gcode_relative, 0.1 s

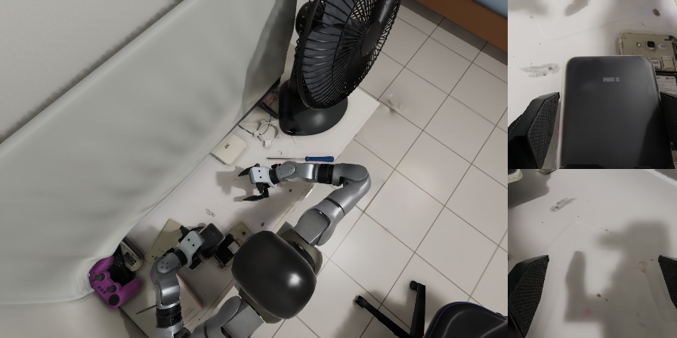R 231 -124 50, 54 72 -45, 79 -62 -5, 81. L 203 67 57, -12 -76 -64, -99 9 8, 72. Camera 86 -10 884, 18 -21 -96, -76 -65 0

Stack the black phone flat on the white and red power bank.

T1 G91 G1 X-1.0 Y13.7 Z-0.5 A-0.5 B0.5 C1.8 S82.0
T2 G91 G1 X0.8 Y14.8 Z2.0 A-0.1 B0.1 C2.9 S60.8
